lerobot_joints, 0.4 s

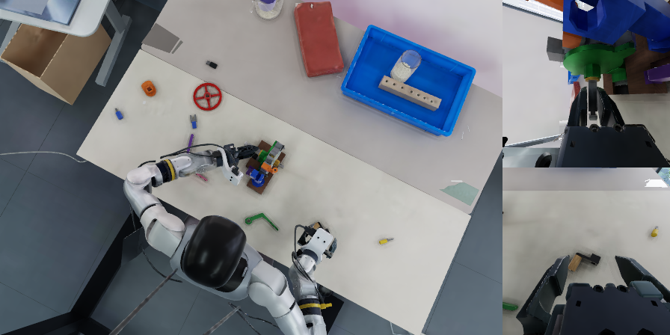R joints 41 -60 3 -44 60 11 -39, 184 -244 46, 76 -17 -62, -18 -98 6, 70. L joints -37 55 -59 -1 23 -9 5, 324 38 77, 62 -74 -27, -32 7 -95, 12. Camera 49 -72 1468, 16 7 -98, 40 -91 0
{"right_j1.pos": 41.3, "right_j2.pos": -59.8, "right_j3.pos": 3.5, "right_j4.pos": -43.6, "right_j5.pos": 60.3, "right_j6.pos": 10.9, "right_j7.pos": -38.6, "right_grip.pos": 85, "left_j1.pos": -37.4, "left_j2.pos": 55.4, "left_j3.pos": -59.0, "left_j4.pos": -0.6, "left_j5.pos": 23.1, "left_j6.pos": -9.3, "left_j7.pos": 5.3, "left_grip.pos": 15}

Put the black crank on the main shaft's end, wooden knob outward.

{"right_j1.pos": 26.0, "right_j2.pos": -45.4, "right_j3.pos": 16.0, "right_j4.pos": -49.4, "right_j5.pos": 62.7, "right_j6.pos": 19.4, "right_j7.pos": -71.4, "right_grip.pos": 85, "left_j1.pos": -37.4, "left_j2.pos": 55.4, "left_j3.pos": -58.7, "left_j4.pos": -0.6, "left_j5.pos": 22.7, "left_j6.pos": -9.4, "left_j7.pos": 5.6, "left_grip.pos": 0}
